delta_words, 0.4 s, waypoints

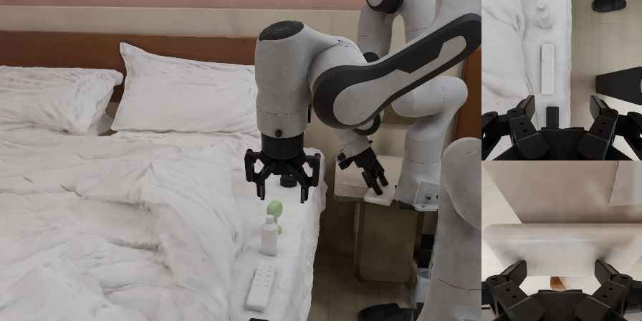R 496 709 1640, 52 82 -25, 44 -1 90, 84. L 80 398 896, 5 96 26, 98 0 -20, 68. Camera 734, 0 34 94, 100 0 0

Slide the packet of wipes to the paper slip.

R left 10 up 20 near 5 tipaway 0 close 1 L away 1 tipaway 0 open 1
